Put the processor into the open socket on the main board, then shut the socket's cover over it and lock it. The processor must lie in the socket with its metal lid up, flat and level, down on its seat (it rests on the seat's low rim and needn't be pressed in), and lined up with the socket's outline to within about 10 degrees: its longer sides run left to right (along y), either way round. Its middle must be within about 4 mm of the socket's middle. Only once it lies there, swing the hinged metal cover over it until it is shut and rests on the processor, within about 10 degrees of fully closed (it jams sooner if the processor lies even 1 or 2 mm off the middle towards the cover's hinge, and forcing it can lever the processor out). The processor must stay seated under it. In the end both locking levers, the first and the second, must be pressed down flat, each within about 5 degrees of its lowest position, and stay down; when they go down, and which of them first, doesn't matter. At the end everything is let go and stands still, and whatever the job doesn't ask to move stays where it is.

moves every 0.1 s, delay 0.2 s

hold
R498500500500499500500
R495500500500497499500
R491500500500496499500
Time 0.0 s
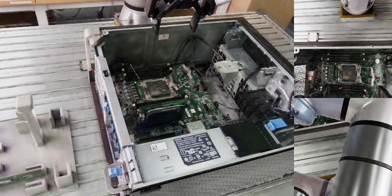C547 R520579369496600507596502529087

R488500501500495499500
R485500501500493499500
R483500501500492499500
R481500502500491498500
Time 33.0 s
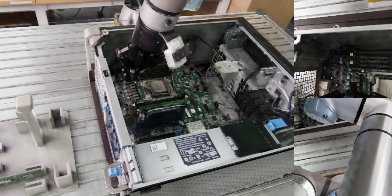C547 R498610364477597511593518533000

R489498503503500505500
R489499507502500504500
R490499508502500503500
R493500511
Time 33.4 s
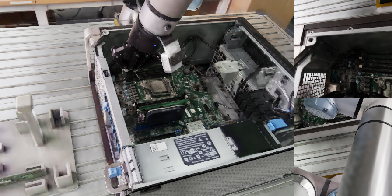C547 R494609365470594514591524534000

R494500513
R496501511
R502497508500500499500
R509494507500500498500
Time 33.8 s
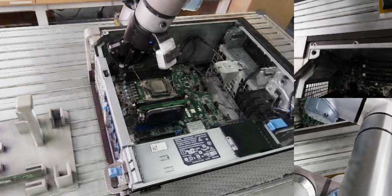C547 R491609369469594515591525534000

R508495506
R510496504500501497500
R512497504500501497500
R515494505500501496500
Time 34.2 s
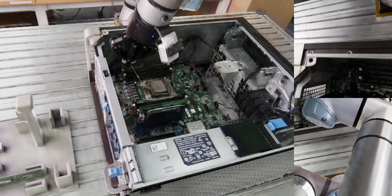C547 R494607371472595515592522533000

R515495504500501496500
R515496504500501496500
R516497505500501496500
R516498505500501496500
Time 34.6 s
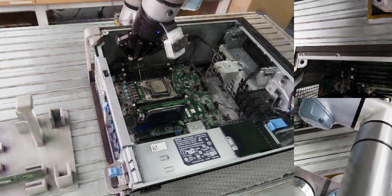C547 R499606373476596516593518532000

R516500506501501495500
R516500505501501496500
R516502505500501496500
R516503505500501496500
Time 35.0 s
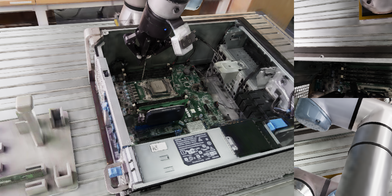C547 R505605375482597517594512532000

R515505506500501496500
R514506505501501495500
R514508505500501495500
R513508504500501495500
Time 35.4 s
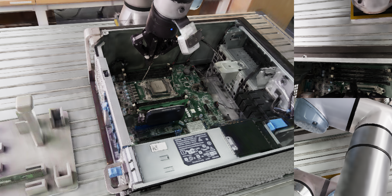C547 R511607377488598517595507530000

R512509504500501496500
R511510504500501496500
R510511505501501496500
R509512505
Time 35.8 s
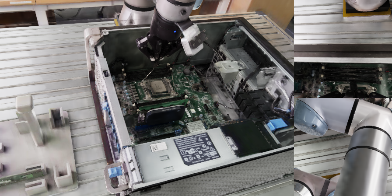C547 R514610378493598517596502529000

R508513504500500499500
R508513504
R506513503
R505512502
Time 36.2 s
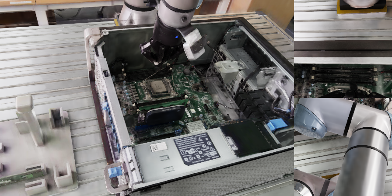C547 R517614379495598517596500529000

R505513502
R504508502
R503508502
R502508501
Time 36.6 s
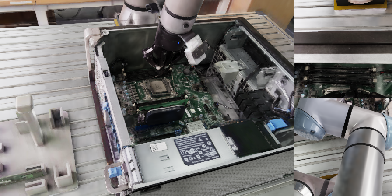C547 R519618380495598517596500529000

R502509501
R501507501
R500504501
R500502501
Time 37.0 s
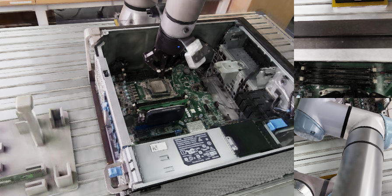C547 R519620380495598517596500529000

hold
hold
R501495500
R501488499
R501483497
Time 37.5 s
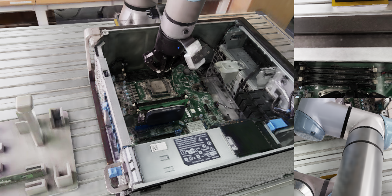C547 R519620380495598518596500529000

R501483496
R501485496
R501490497
R501496499
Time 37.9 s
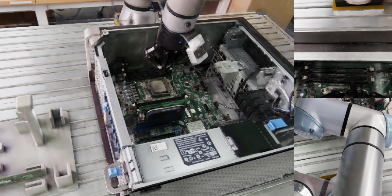C547 R520614379495598518596500529000

hold
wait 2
R509488481494500499500
R529466450485500496500
R538455438481500494500
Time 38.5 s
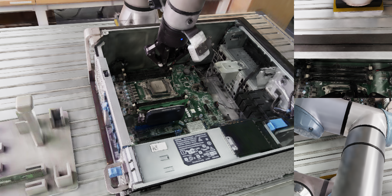C547 R520613378495599516596500529000

R526470461488500496500
R508490489496500499500
hold
hold
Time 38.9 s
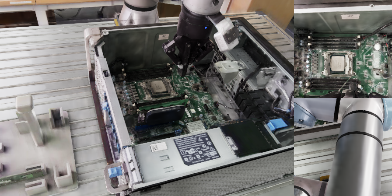C547 R530602363500600500596500529000

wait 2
R494501498
R489503496
R485504495
R486505496
R485506496
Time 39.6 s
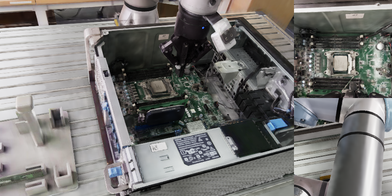C547 R527603361500600499596500529000

R486506497
R486507497
R487508497
R488508497
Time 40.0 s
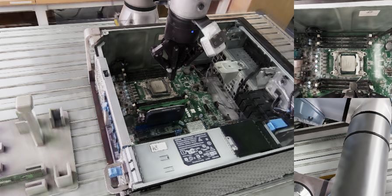C547 R522604360500600499596500529000

R488508497
R488508497
R489508498
R489508498
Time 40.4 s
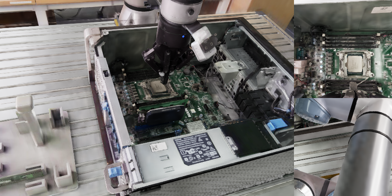C547 R518607358500600499596500529000

R488509498
R486510497
R486509498
R490506499
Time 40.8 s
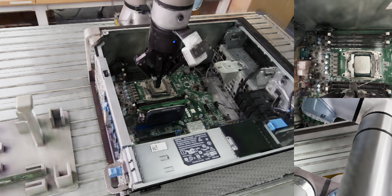C547 R513610357500600499596500529000

R493509499
R494513499
R494513499
R495513500
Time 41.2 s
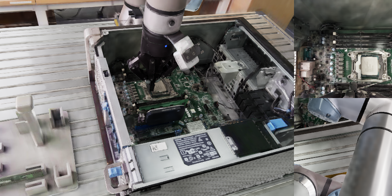C547 R510613356500600499596500529000

R496513500
R497513501
R497512501
R497512502
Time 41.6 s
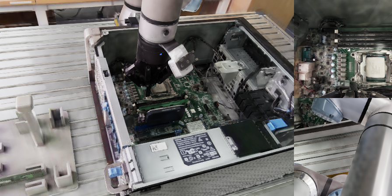C547 R509617356500600499596500529000

R498511502
R499508502
R500505501
R500503501
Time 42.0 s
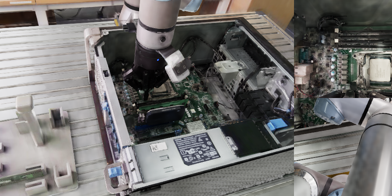C547 R508620356500600499596500529000

hold
hold
R502495500
R504490500
R506484498
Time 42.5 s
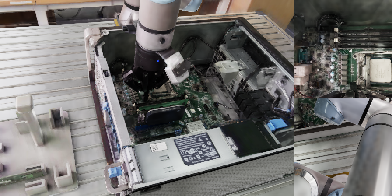C547 R508621357500600500596500529000

R506484498
R506483497
R506484498
R506484497
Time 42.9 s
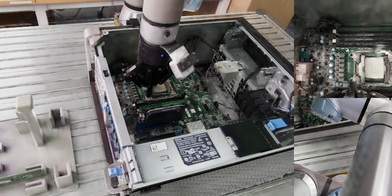C547 R510616357500600500596500529000

R504490498
R502495498
hold
hold
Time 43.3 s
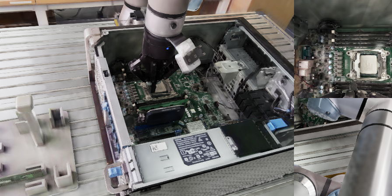C547 R512612356500600500596500529000

R501494499500500500540
R503488499500500500540
R504483499500500500540
R504483499500500500540
